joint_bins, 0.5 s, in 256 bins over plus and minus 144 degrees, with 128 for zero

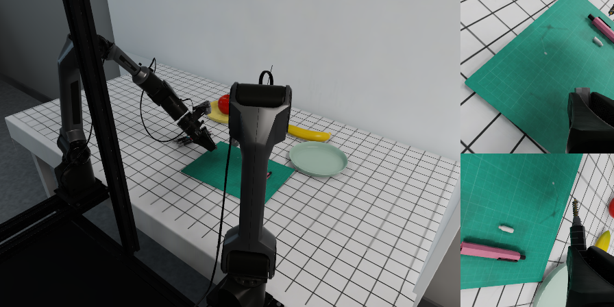R joints 30 99 -62 5 18 -91, 380 -59 113, 46 35 -82, 74 36 57, 13. L joints -14 102 -48 -73 34 91, 334 92 62, 28 -65 -71, -73 -63 29, 13. Camera -351 -530 668, 64 51 -56, 63 -78 1

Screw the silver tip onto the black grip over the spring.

132 128 128 128 128 128 0 131 137 117 135 146 135 0
